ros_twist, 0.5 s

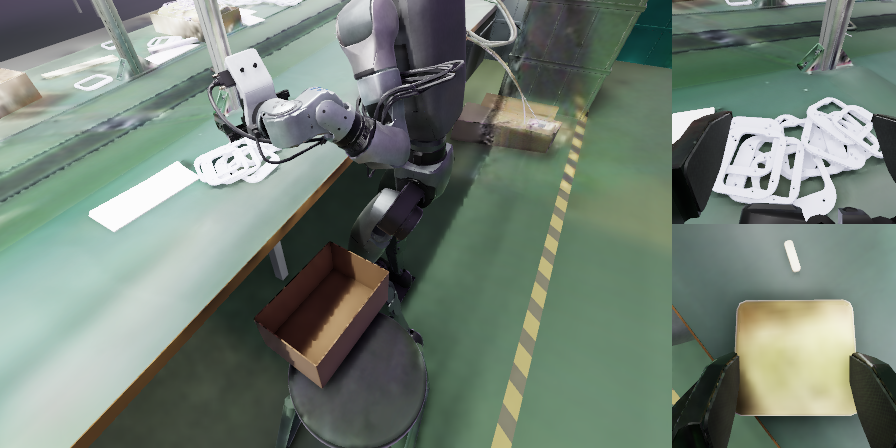R 93 -245 18, 24 36 -90, 83 -56 0, 54. L 153 285 142, 91 -33 -26, -33 -94 4, 82. Camera -294 632 424, 41 -54 -73, -82 -57 -4

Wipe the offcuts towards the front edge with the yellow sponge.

right_twist: {linear: {x: 0.039, y: 0.058, z: -0.002}, angular: {x: 0.00, y: 0.00, z: 0.00}}
right_gripper: {position: 0.013}
left_twist: {linear: {x: 0.000, y: 0.000, z: 0.000}, angular: {x: 0.00, y: 0.00, z: 0.00}}
left_gripper: {position: 0.082}
